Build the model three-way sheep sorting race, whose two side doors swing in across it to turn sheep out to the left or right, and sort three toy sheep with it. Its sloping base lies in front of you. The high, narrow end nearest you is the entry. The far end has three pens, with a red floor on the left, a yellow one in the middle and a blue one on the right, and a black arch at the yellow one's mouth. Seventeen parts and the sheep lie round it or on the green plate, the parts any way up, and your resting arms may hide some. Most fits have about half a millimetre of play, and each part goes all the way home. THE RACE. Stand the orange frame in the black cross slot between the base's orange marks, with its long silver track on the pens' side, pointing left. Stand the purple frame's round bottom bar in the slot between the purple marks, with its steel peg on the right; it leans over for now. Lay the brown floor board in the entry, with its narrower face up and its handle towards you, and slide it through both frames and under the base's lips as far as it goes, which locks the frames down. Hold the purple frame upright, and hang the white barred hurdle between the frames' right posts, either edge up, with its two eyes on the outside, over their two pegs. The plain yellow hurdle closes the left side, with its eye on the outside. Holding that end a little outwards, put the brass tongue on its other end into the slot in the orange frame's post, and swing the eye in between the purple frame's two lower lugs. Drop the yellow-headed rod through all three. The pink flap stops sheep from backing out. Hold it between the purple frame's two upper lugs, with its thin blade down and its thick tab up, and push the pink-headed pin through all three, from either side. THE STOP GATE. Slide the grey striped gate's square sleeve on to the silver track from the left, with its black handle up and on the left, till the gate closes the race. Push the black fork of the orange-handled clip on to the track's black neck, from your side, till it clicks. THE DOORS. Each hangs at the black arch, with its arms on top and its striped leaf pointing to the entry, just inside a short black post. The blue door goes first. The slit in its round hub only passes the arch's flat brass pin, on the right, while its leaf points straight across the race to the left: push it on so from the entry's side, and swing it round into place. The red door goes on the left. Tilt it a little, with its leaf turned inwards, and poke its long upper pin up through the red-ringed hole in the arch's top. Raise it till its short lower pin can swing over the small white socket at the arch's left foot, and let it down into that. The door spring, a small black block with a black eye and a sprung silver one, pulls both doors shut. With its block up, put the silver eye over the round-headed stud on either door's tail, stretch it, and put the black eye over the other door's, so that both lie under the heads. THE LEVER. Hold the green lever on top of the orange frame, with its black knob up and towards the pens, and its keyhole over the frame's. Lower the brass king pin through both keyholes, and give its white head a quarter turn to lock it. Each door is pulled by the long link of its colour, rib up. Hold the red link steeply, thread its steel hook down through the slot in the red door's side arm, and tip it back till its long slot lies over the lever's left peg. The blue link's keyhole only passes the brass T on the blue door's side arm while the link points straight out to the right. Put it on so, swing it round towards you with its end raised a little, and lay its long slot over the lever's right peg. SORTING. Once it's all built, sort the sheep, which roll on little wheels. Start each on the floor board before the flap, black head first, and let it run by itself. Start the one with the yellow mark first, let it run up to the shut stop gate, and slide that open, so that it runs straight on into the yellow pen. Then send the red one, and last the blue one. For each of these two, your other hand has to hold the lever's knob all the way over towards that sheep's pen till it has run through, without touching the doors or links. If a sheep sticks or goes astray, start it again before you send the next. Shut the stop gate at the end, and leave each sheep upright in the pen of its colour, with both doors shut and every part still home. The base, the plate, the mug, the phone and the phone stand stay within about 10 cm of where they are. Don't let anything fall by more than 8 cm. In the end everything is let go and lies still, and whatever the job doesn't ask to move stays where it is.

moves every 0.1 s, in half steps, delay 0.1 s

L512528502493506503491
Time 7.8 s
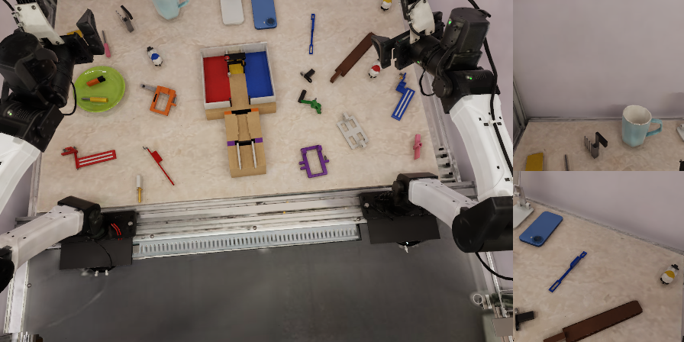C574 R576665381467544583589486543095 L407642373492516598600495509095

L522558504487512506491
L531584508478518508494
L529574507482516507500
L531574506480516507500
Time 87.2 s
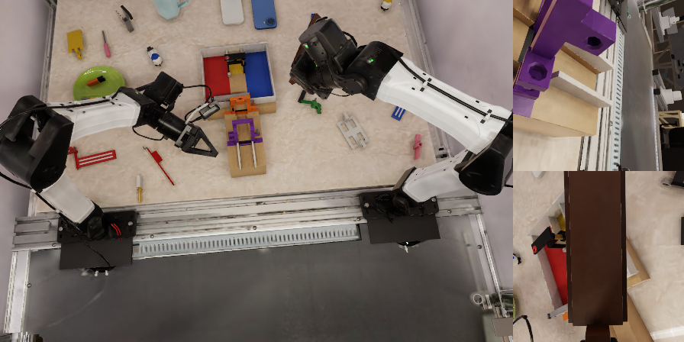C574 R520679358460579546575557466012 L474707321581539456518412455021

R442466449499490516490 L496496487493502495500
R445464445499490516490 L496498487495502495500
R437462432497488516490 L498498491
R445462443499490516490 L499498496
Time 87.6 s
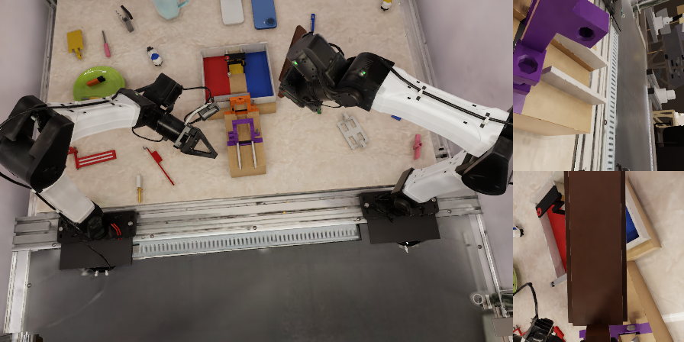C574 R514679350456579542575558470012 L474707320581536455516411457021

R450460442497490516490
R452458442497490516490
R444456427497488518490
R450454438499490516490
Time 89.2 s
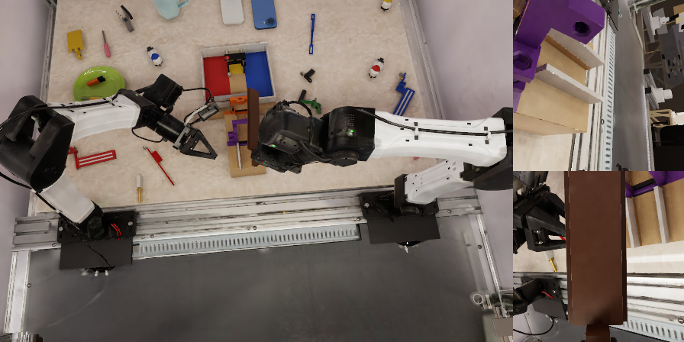C574 R498676308443580516579559486012 L474707319582535454515410458021

R475478428493492505490
R479484429491492502490
R480486411492488501490
R479484425494490501490
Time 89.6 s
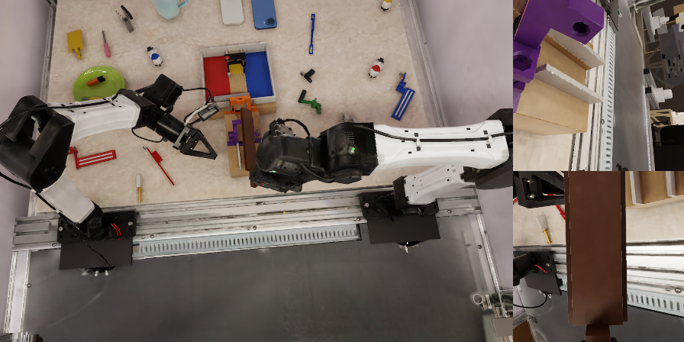C574 R497675296443581509581558490012 L474707319582535454515411458021

R485486426494492499490
R489490427495494495490
R494494411495490493490
R493494428497492495490
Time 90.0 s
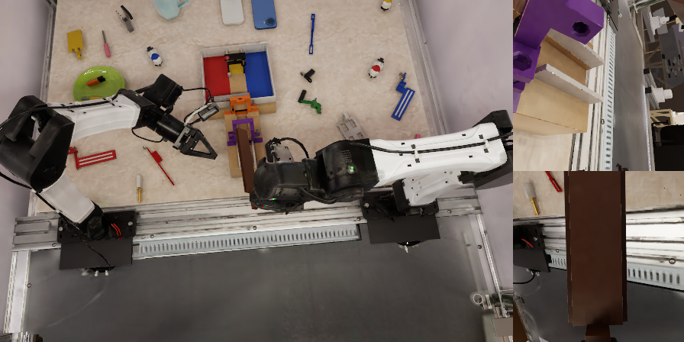C574 R497676284445584502583555495012 L474707319582535454515411458021

R498500433499494492490
R500504433502494488490
R503508419503492484490
R503526419511490474490
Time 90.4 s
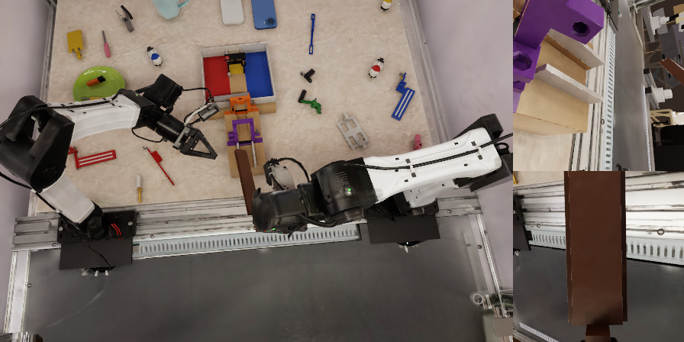C574 R499678273451587498587549501012 L474707319582535454515411458021

R504542434518494467490
R498554469526500460490
R497562495532504457490
R497560514534506459490
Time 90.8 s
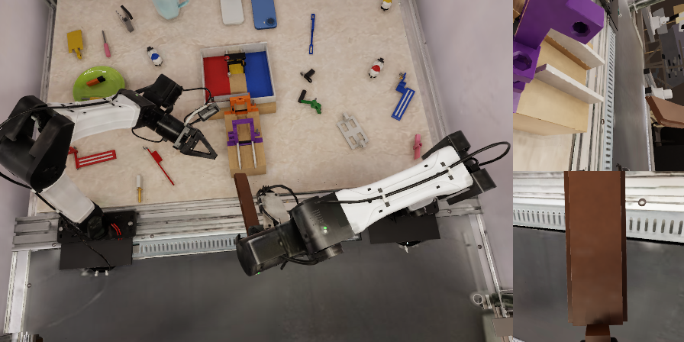C574 R499685262467594500594533509012 L474707319582535454515411458021

R496556520534506461490
R500550520533506465490
R504544521530504469490
R507528518524504478490
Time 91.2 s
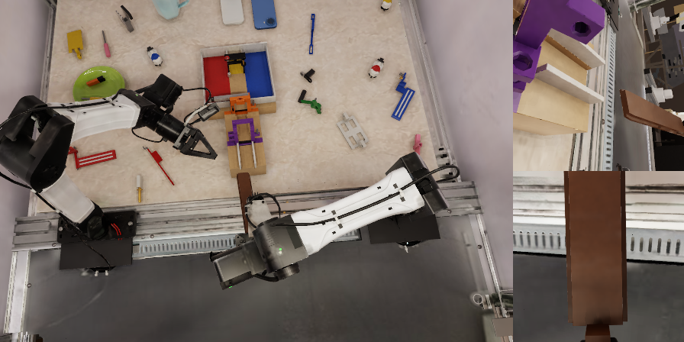C574 R497695263485598511598513512012 L474707319581535454515411458021

R505522515521504486490
R500516512518504491490
R494514509516504493490
R495516507513502494490
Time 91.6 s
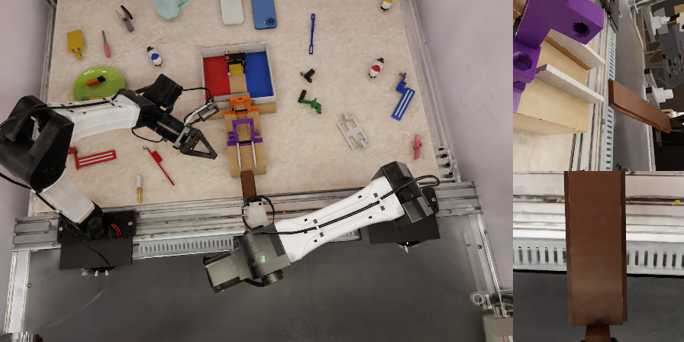C574 R498700264494598517599504512012 L473707319582535454515411458021

R495516507513502496490
R496514509513502498490
R498518510513502498490
R500522510513502498490
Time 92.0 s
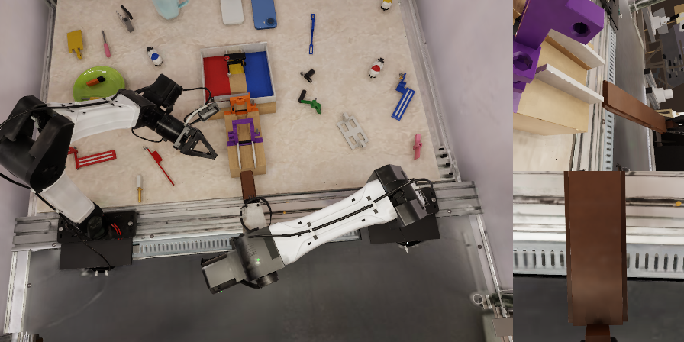C574 R498702264495598518599502512012 L473707319582535454515411458021

R502524511511502496490
R500522510511502498490
R497514508510502500490
R497512506510502500490
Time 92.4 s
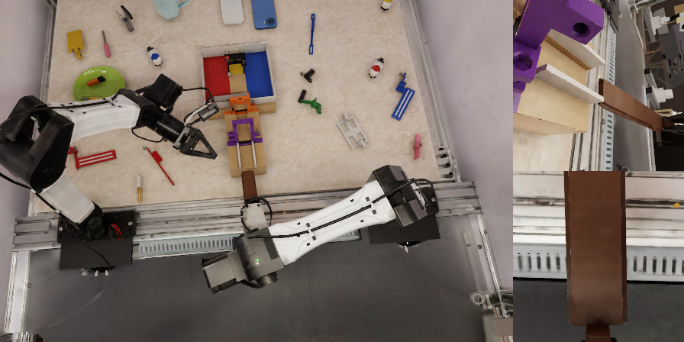C574 R499703265496598519599501512012 L473707319582535454515411458021

R497510506510502500490
R499510508510502500490
R499510508511502498490
R499508504506502499490
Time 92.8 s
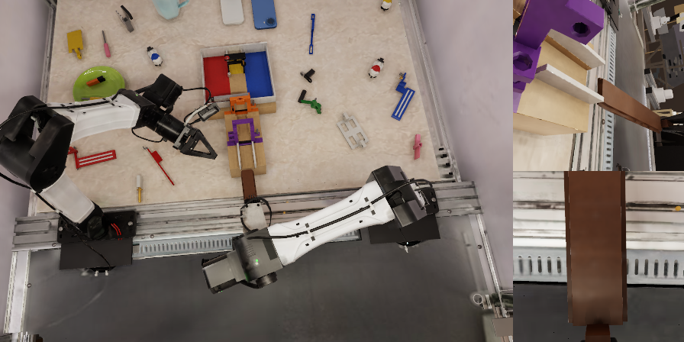C574 R498704265496598521599502512012 L473707319582535454515411458021

R500504500
R500498498
R502494498
R503494496
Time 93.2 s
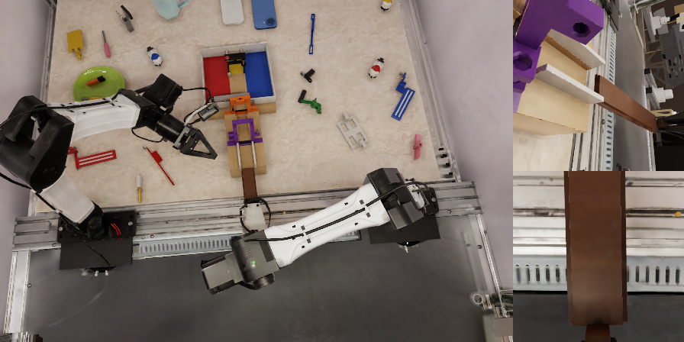C574 R498705266497597523599501510012 L473707319582535454515411458021

R502496498
R502496498
R502496500
R502496500
R502496500
R502496500
R504492499
R507490497496500497490
R507490497
R507490497
R505490497
R503490496
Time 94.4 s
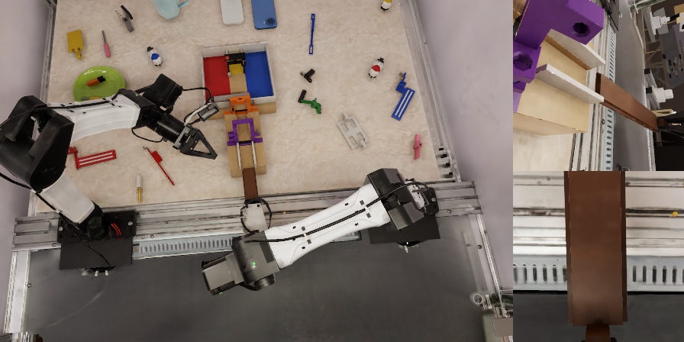C574 R499705266498597524599500511012 L473707319582535454515411458021

R501492496
R499492496
R497492495
R496492497
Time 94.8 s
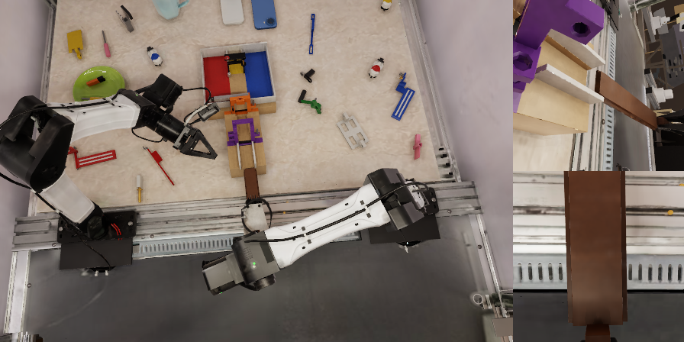C574 R499705266499597523599499511012 L473707319582535454515411458021

R498494500
R498496500
R498496502
R498496502
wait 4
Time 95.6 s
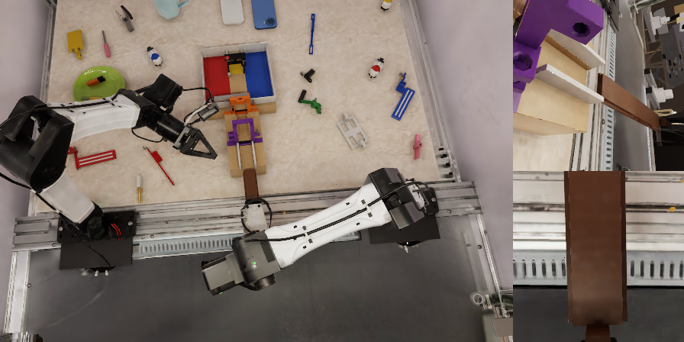C574 R499704265498598522599500511012 L473707319582535454515411458021

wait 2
R498498502
R495496503
R495496503
hold
R502506500
R506510501
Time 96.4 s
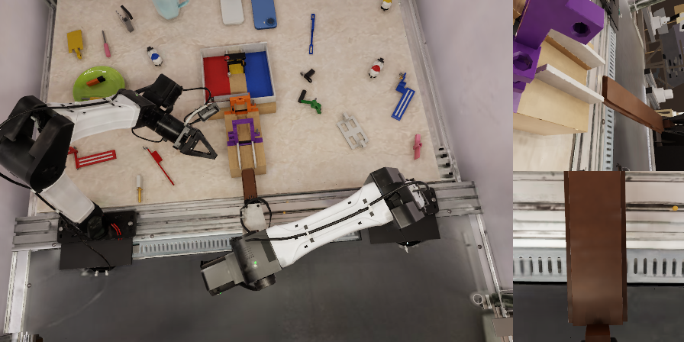C574 R498703265497598521599501511012 L473707319582535454515411458021

R504510501
R504510501
R504510501
R504510501
R504510503
R504510503
R504510503
R504510501
R504508501
R500506500
R498504500
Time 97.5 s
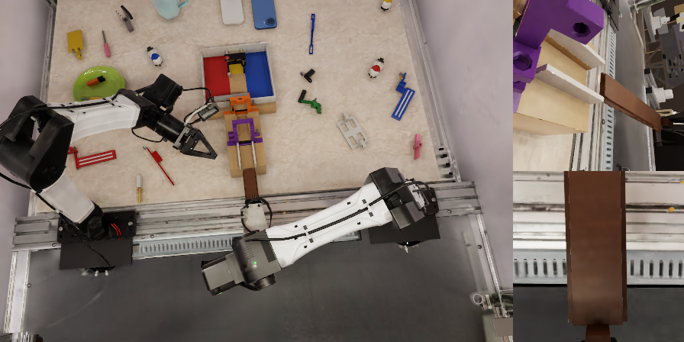C574 R499704265498598522599500511012 L473707319582535454515411458021

hold
hold
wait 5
R499502506500500502490
R498504510
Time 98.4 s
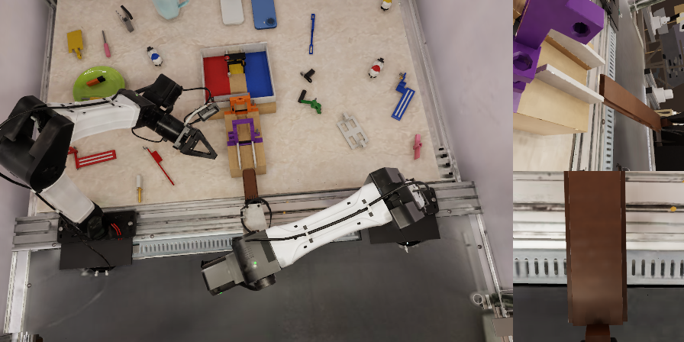C574 R499704265498598522599500511012 L473707319582535454515411458021

R498502512
R494494511
R494490511
R495490513
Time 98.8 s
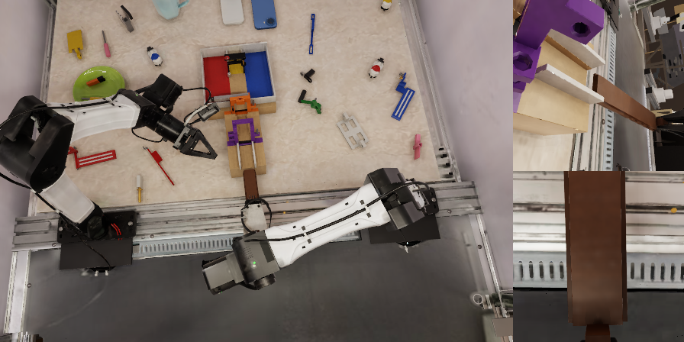C574 R499706266498598522599499511012 L473707319582535454515411458021

R495490513
R495488515
R492488519
R494490521
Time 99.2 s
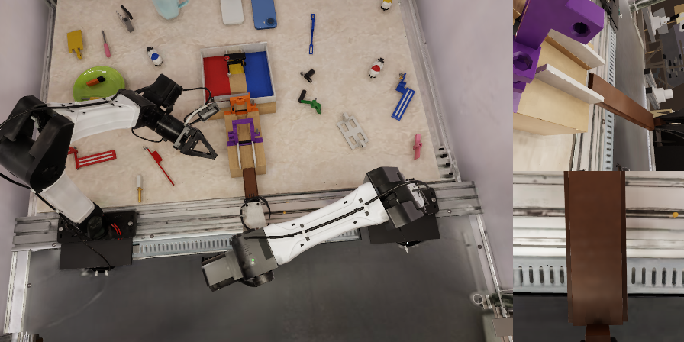C574 R499707267499598522599499511012 L473707319582535454515411458021

R494492521
R494494523
R493498527501500504490
R492500533
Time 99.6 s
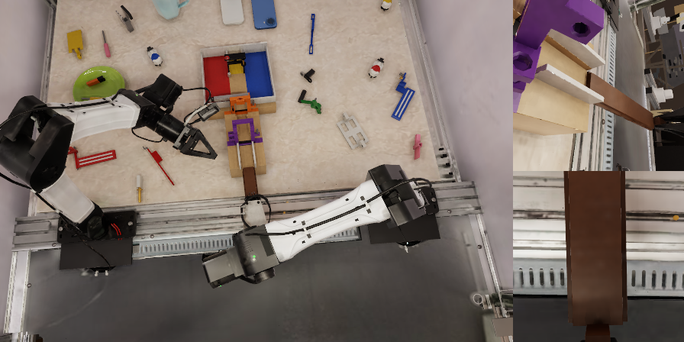C574 R499707267498598521599500512012 L473707319582535454515411458021

R491502537
R490504541
R489504551506500501490
R489506559508500501490
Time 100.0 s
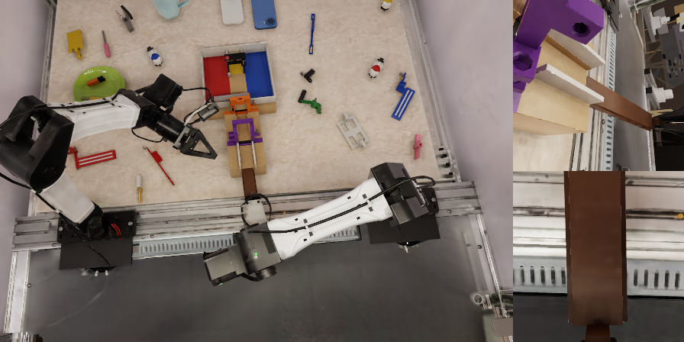C574 R498707267497598518599501513012 L473707319582535454515411458021

R490506565510502500490
R491504572512504500490
R490504575516504499490
R491506582518504499490
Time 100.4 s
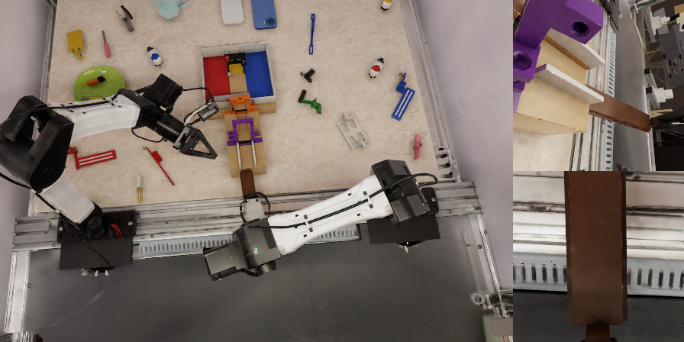C574 R498708267496599515599502514012 L473707319582535454515411458021

R494508586521506498490
R495508591521506498490
R495506591523508498490
R496504587525506498490
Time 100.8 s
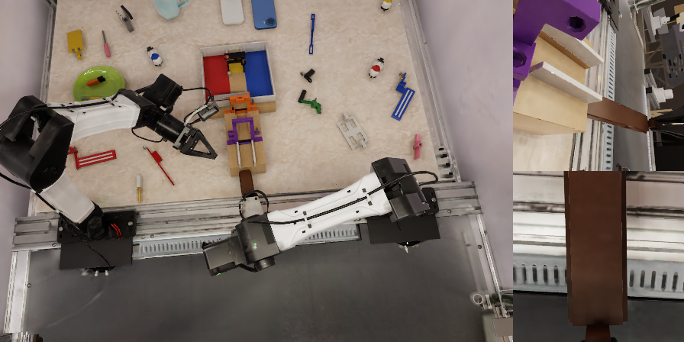C574 R498709268496599512599502514012 L473707319582535454515411458021

R497502583525506498490
R500500579525506498490
R500500579525506498490
R498500579525508498490
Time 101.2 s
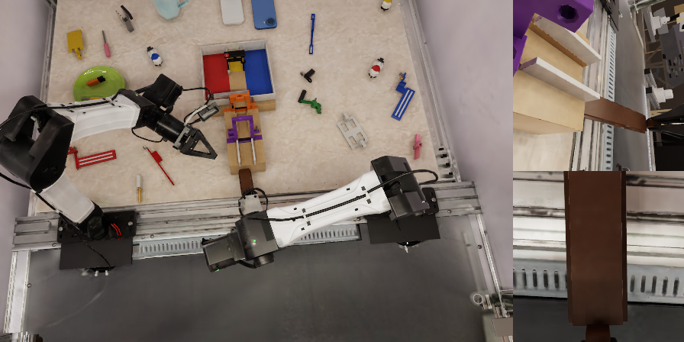C574 R497709269496599512599502514012 L473707319582535454515411458021

R498500579525508498490
R498500579525508498490
R498500579525508498490
R498498579525508498490
R498500579525508498490
R498498579525508498490
R498498579525508498490
R498500579525508498490
R500500500500500500490
hold
R499500504
R499500506
R501500504
R502498500502502498490
hold
R502498498
R503498496
R503496496
R503496494505502497490
R505496495505502497490
R503494494505504497490
R501494492505504497490
R502492490507504497490
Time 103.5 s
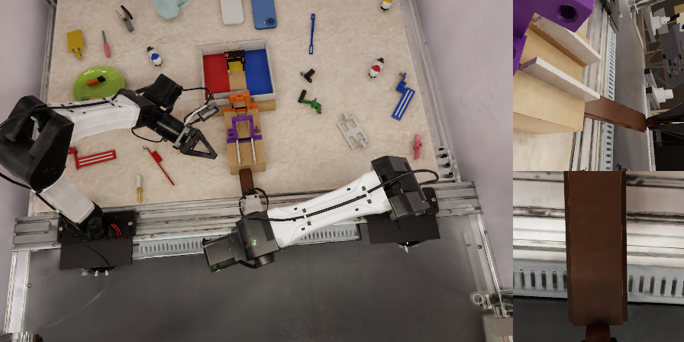C574 R498709269496599512599502514012 L473707319582535454515411458021

R498490489507504497490
R499492492507504497490
R499496492507504497490
R501496494507504497490
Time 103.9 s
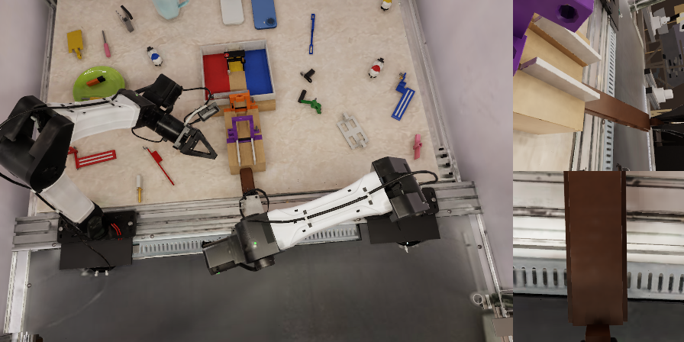C574 R498708269497599514599501513012 L473707319582535454515411458021

R501494492509504498490
R500492490509504498490
R500490490511504498490
R500492490511504498490
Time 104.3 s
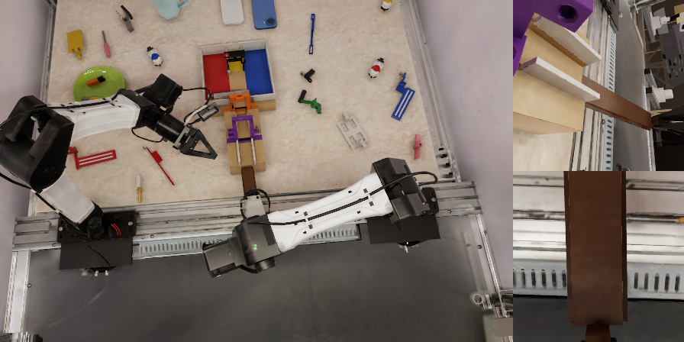C574 R498707269497599516599501513012 L473707319582535454515411458021

R501492492511504498490
R499492492508504499490
R498492491508504499490
R497494493506504499490
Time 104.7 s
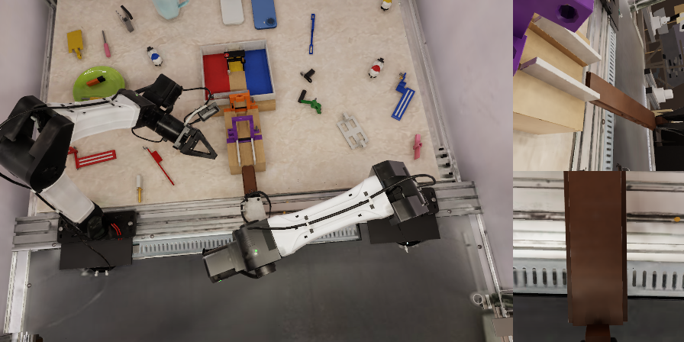C574 R499705268497598519599501512012 L473707319582535454515411458021

R496496497506504499490
R498498500505502497490
R498500502
R497500504
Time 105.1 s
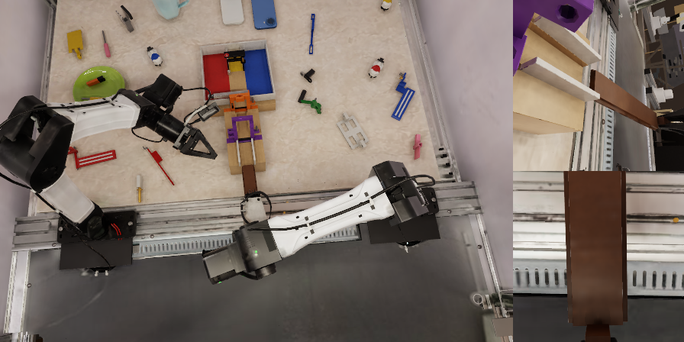C574 R498705268497598520599501511012 L473707319582535454515411458021

R495500503
R495500503
R495500505
R495500505
R495500503
R495500503
R495500503
R497500504
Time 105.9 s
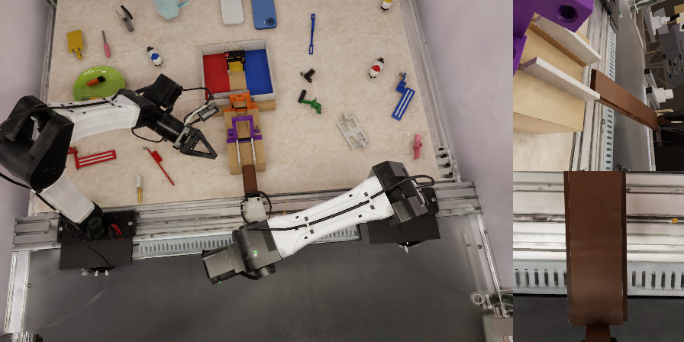C574 R498705268497598520599501511012 L473707319582535454515411458021

R499502504
hold
hold
hold
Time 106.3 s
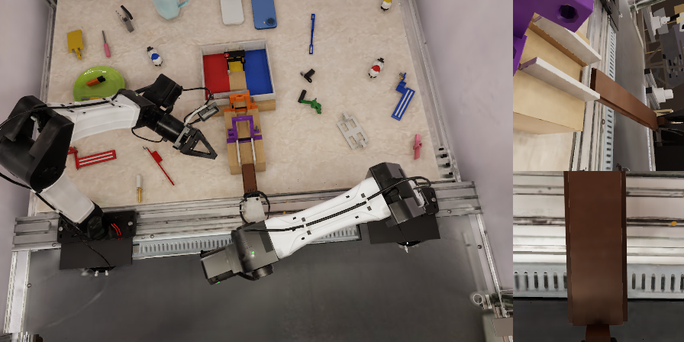C574 R498705269498598522599499511012 L473707319582535454515411458021

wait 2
R498500500
R498500502
R497500504500500502490
R497500504
R497502504
R497502504
R497502506
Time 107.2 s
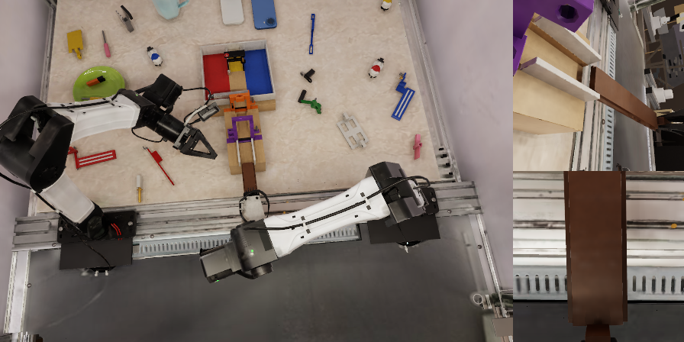C574 R498705270498598522599500510012 L473707319582535454515411458021

R497502506
R497502506499500504490
R497502504
R499502504
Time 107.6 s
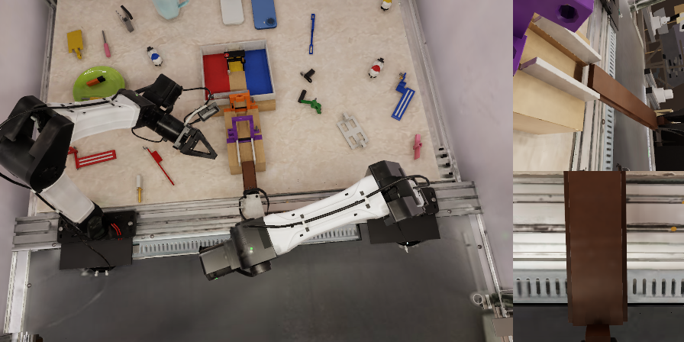C574 R498705271498598522600500510012 L473707319582535454515411458021

R499502504
R501502504
R502502502
hold
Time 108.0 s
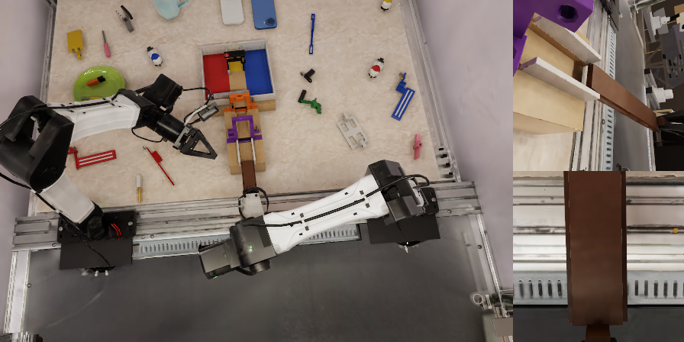C574 R497705271498598522600500509012 L473707319582536454515411458021

hold
hold
hold
R500494500
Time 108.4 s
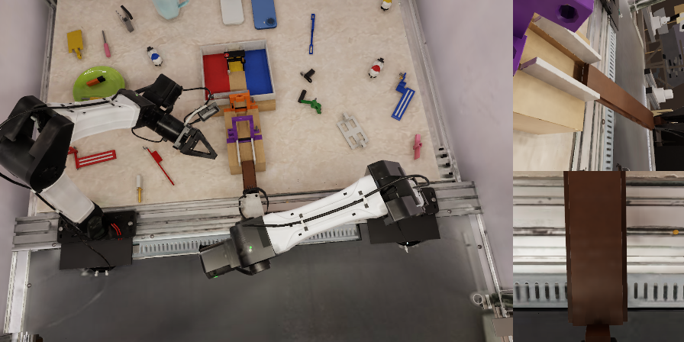C574 R498706271498597522600499510012 L473707319582535454515411458021

R500490500
R500488500
R500490500
R500496500
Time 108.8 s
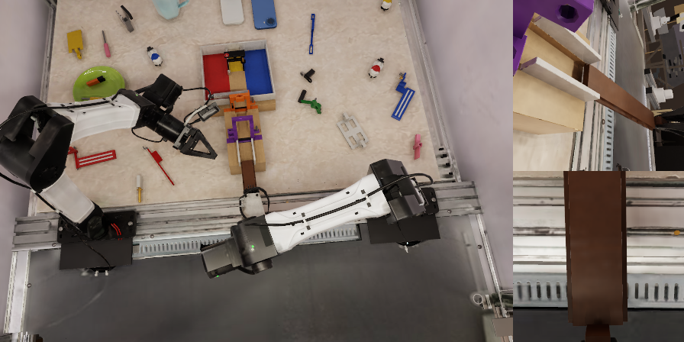C574 R498705271497598522599501510012 L473707319582535454515411458021

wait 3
R500506500
R500506502
R499508504
R499508506
R499508506
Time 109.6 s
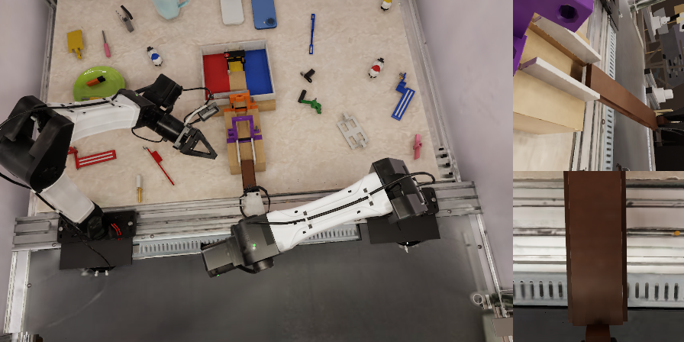C574 R497705272496598522599502510012 L473707319582536454515411458021

R499508506
R497508506
R497508506
R497508506
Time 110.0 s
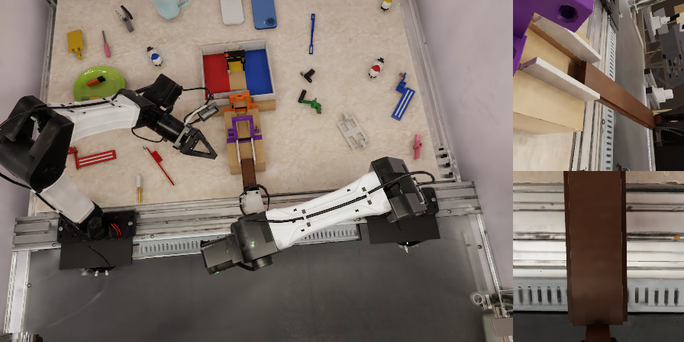C574 R497706273497598522599501510012 L473707319582536454515411458021

R497508506
R497510508
R496510511
R497510518
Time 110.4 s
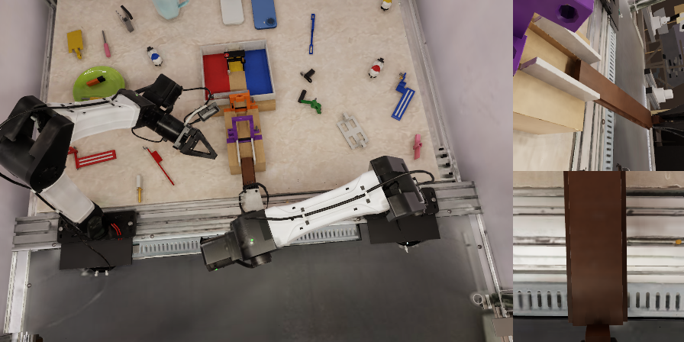C574 R497707274497598522599501510012 L473707319582536454515411458021

R496510524
R495506526
R496502524
R497502518500498502490
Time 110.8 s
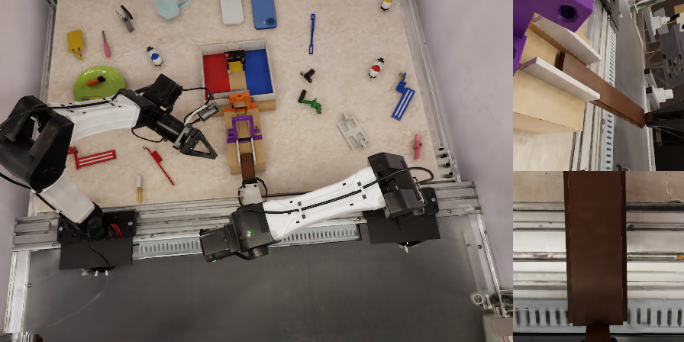C574 R497708278497597522600500510012 L473707319582536454515411458021

R497502514
R497502514
R497502514
R498500512500500502490
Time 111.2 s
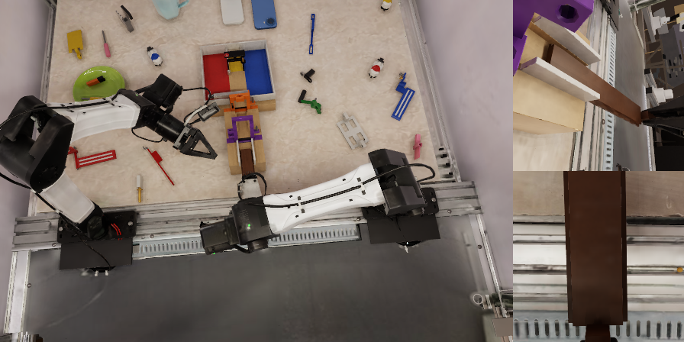C574 R497709281497597523599500510012 L473707319582536454515411458021

R499498506
hold
R500496498
R500498498
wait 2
